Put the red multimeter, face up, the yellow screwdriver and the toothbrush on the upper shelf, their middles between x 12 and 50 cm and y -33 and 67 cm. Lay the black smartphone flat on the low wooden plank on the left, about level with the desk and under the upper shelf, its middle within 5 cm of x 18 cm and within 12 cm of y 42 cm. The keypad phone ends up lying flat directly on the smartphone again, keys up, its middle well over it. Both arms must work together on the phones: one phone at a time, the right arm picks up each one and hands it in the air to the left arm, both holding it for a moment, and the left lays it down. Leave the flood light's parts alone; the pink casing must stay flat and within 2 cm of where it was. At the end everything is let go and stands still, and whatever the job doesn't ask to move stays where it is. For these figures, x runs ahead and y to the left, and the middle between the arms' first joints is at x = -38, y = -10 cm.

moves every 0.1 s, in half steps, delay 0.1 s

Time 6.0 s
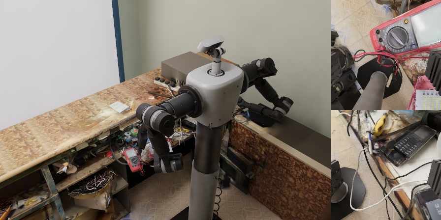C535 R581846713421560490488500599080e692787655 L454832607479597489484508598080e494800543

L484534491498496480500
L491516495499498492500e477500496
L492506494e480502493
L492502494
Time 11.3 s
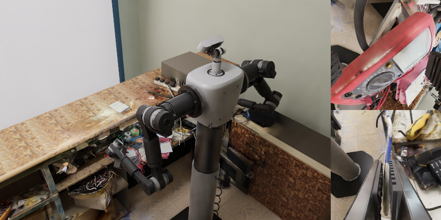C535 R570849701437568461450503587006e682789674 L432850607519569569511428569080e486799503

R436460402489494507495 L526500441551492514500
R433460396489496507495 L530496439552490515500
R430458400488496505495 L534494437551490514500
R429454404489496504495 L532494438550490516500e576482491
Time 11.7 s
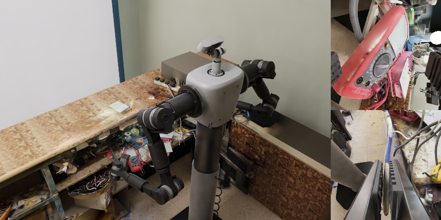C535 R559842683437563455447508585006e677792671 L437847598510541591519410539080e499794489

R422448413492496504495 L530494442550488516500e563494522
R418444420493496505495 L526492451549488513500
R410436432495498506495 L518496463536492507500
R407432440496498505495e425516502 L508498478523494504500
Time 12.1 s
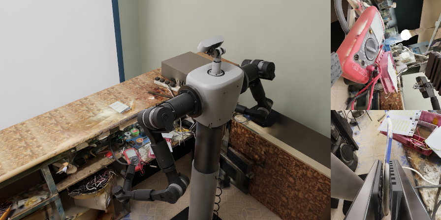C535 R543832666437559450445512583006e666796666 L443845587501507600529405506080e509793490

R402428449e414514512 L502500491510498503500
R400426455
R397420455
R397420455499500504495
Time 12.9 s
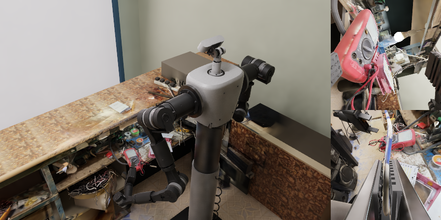C535 R504803648434557451447512584006e628798666 L444845585500500600531405500080e509793492

R406408500505518509495
R407402505505522509495
R412402512505524509495
R412402515504526511495e421468507
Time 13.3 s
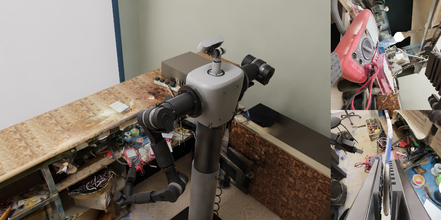C535 R485786649425555464461507592006e610794663 L444845585500500600531405500080e509793492

R423418524504532508495e433468514
R432434531507534504495
R444454539506540500495 Le497498487
R454470542503546497495e450474492 Le497496487
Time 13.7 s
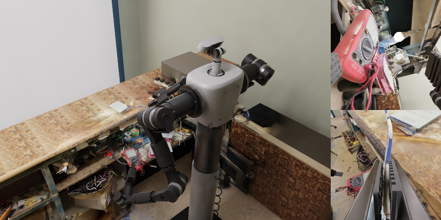C535 R469771657417554487486501599006e596788662 L444845585499499600531405500080e509793492

R467492545498548493495e459474505
R474504556502548491495
R477510546501542490495
R479514532498534490495e460472511
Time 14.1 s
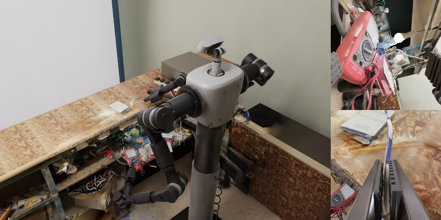C535 R463771669421558518523500597005e587784659 L443845585499499600531405500080e508793491

R482520521496524492496e468472541
R482518524502514491496
R486524517499508492496
R487524510496506492496e484480541
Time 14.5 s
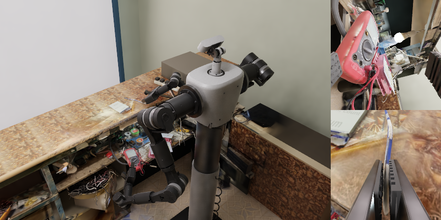C535 R459776673429564529538500592005e581779662 L443845585499499600531405500080e508793491

R491518508497504495496e488478555
R493508512503502497496
R498502506501502498520
R500500500498500499520e498494514
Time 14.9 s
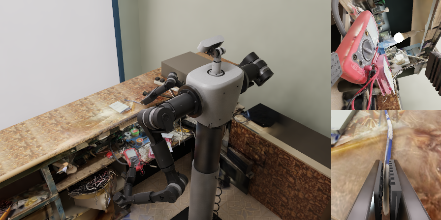C535 R458779675432567530541500591010e578776667 L443845585499499600531405500080e508793491

R500500500500500500509e501496514
hold
hold
hold
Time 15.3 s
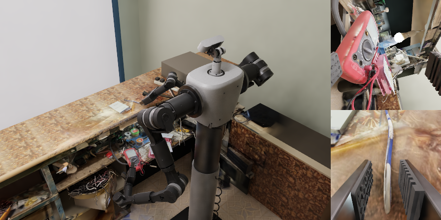C535 R458779675432567530541500591024e578775669 L443845585499499600531405500080e508793491

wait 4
L502510501500498497500
L505520504502496494500
L508542509505496488500
L508560515506494484500
L507560519504492483500
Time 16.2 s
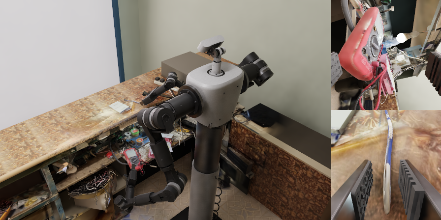C535 R458779675432567530541500591024e578775669 L445851586497498600525403499080e507794494

L508556522504494483500
L507544526505496488500
L500530531504496493500
L497516534
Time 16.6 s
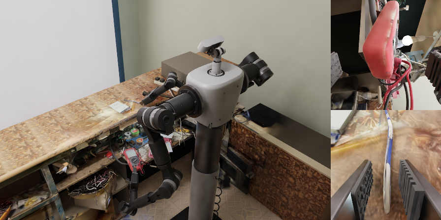C535 R458779675432567530541500591024e578775669 L447862590492496600515401497080e502797502

L498504537
L498498537
L497498534
L498498524
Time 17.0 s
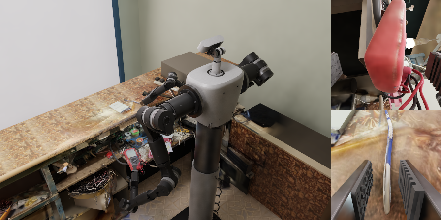C535 R458779675432567530541500591024e578775669 L446863597491495600514401497080e500798506

L499498517
L499498510501500498460
L499498504501500498460
L500500500500500500460
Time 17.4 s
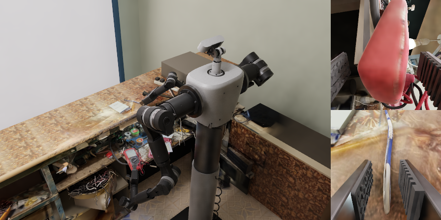C535 R458779675432567530541500591024e578775669 L446863600491495599514401496055e500799508

L500500500500500500460
L500500500500500500463
L500500500500500500463
L500500500500500500463
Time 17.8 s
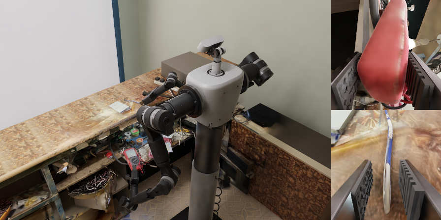C535 R458779675432567530541500591024e578776669 L446863600491495599514401496038e500799508

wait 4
R505490497500498503500 L500496500
R511478491502496507500 L500492500503500500490
R524466481501486511500e527506552 L500480497507500501490
R536462470501478514500e540508573 L498472496510502501490
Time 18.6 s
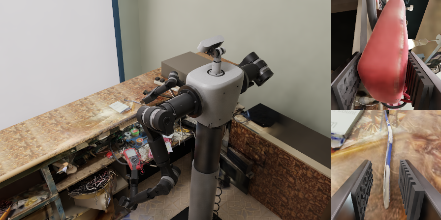C535 R459775673429565528538501593024e581776671 L446862600492493599514401495037e500799508

R551480470497466513507 L498468490510502501465
R562500458487452510507 L496466486510502501466
R572518461484452507507 L495460478507500501467
R574524465485454506505e596508588 L495456469504500501467
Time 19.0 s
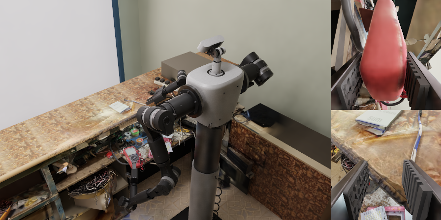C535 R471772661418558496503512599034e596780688 L445854598493486599514402487034e501798505

R578538472487460503505e598502585 L495450459
R581548484492466501500 L493448455
R586562488496472499500 L489438454502500501490
R589574494497478497500 L485430453504500501490
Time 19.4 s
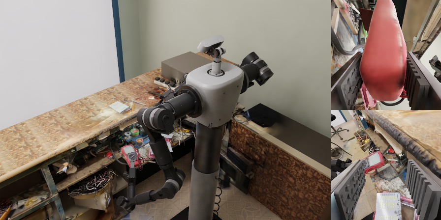C535 R485778655421554471478519596038e613782700 L444844591493484598514402485034e506796499

R592586496497482495500 L478418455506502502490
R592592502500486494500e608492536 L472410458509502502490
R595594505501488493500e607484535 L468402457509502502490
R597594509504488493500 L465400458509502502490
